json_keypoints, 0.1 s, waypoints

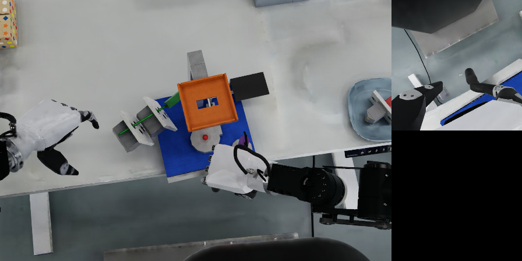R 298 -36 94, -15 6 -99, 42 91 -1, 33, tips -15 118 192, -16 177 201, -26 128 150, -48 134 144, -69 139 137. L 368 221 193, -26 -58 -77, 91 -40 0, 83, tips 57 104 193, 57 206 200, 60 135 146, 80 139 136, 101 145 128. Camera 95 35 1181, 29 -1 -96, -5 -100 0
{"right": {"points": [316.9, -43.4, 212.0, 287.4, -59.6, 93.9, 309.4, -11.7, 93.6], "thumb": [-15.1, 117.7, 192.3], "index": [-15.8, 176.9, 200.8], "middle": [-26.3, 127.7, 149.8], "ring": [-47.8, 134.2, 143.6], "little": [-68.8, 139.5, 137.5]}, "left": {"points": [398.7, 291.6, 284.8, 414.8, 200.5, 192.5, 320.2, 242.4, 192.6], "thumb": [56.6, 104.0, 193.1], "index": [56.9, 206.3, 199.6], "middle": [59.8, 135.5, 146.3], "ring": [79.8, 139.4, 136.4], "little": [100.7, 144.7, 128.5]}}

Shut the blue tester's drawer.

{"right": {"points": [307.9, -67.0, 222.6, 276.7, -85.0, 104.5, 301.0, -32.4, 104.3], "thumb": [-15.1, 118.6, 192.1], "index": [-15.9, 176.1, 200.8]}, "left": {"points": [398.7, 291.5, 284.6, 415.7, 200.0, 192.2, 319.0, 242.9, 192.5], "thumb": [56.6, 104.1, 193.2], "index": [57.3, 204.9, 200.0]}}
